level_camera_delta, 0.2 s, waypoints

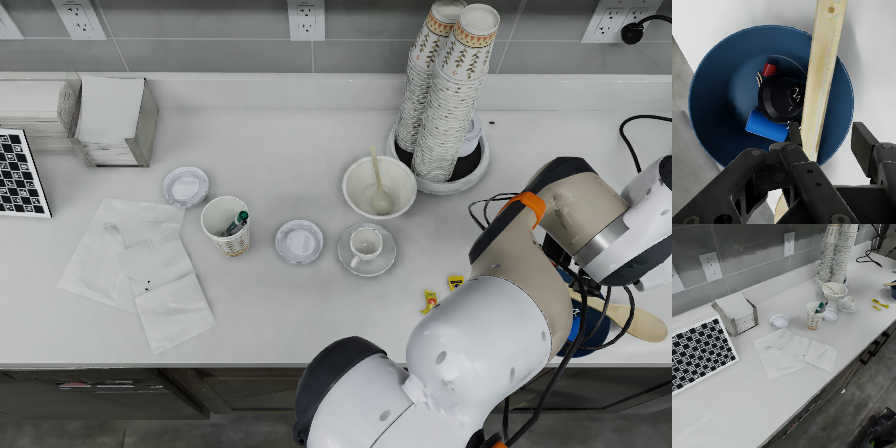R 430 919 374, 1 100 4, 39 -4 92, 40. Camera 1075, 1 89 46, 100 -1 0

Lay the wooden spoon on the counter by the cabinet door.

R515505500497505501501
